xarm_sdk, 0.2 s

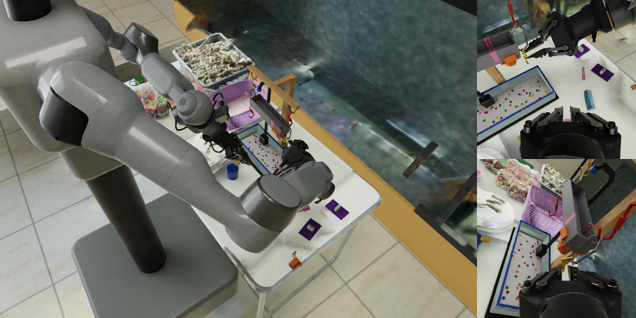R 561 -147 190, 39 77 -50, 80 -3 60, 14. L 394 -152 205, 49 -30 -82, -53 -85 0, 14. Camera -15 -706 1059, 35 53 -77, 83 -55 0
right.set_servo_cartesian([561.2, -147.4, 189.8, 129.8, -39.2, 125.3])
right.set_gripper_position(129)
left.set_servo_cartesian([393.9, -152.5, 205.1, 179.9, -35.0, -31.7])
left.set_gripper_position(134)

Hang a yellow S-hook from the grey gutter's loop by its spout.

right.set_servo_cartesian([561.9, -146.6, 191.0, 129.8, -39.2, 125.3])
right.set_gripper_position(212)
left.set_servo_cartesian([393.7, -152.3, 205.0, 179.9, -35.1, -31.8])
left.set_gripper_position(130)
